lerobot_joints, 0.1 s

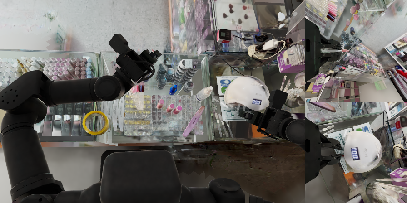R joints 156 -58 -128 -123 -135 25 -24, 302 -514 27, 31 -12 -94, -36 -93 0, 18. L joints 99 151 97 -116 152 -38 62, 536 -78 142, 57 -39 -72, 43 -61 67, 7. Camera 146 3 860, 25 -9 -96, -1 -100 9
{"right_j1.pos": 155.6, "right_j2.pos": -57.6, "right_j3.pos": -127.7, "right_j4.pos": -123.1, "right_j5.pos": -135.4, "right_j6.pos": 25.3, "right_j7.pos": -23.9, "right_grip.pos": 19, "left_j1.pos": 98.9, "left_j2.pos": 151.2, "left_j3.pos": 96.7, "left_j4.pos": -115.5, "left_j5.pos": 151.8, "left_j6.pos": -38.1, "left_j7.pos": 62.2, "left_grip.pos": 7}

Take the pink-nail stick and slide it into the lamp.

{"right_j1.pos": 151.0, "right_j2.pos": -50.6, "right_j3.pos": -126.9, "right_j4.pos": -130.9, "right_j5.pos": -134.0, "right_j6.pos": 26.1, "right_j7.pos": -20.3, "right_grip.pos": 28, "left_j1.pos": 98.9, "left_j2.pos": 151.2, "left_j3.pos": 96.7, "left_j4.pos": -115.5, "left_j5.pos": 151.8, "left_j6.pos": -38.1, "left_j7.pos": 62.2, "left_grip.pos": 0}
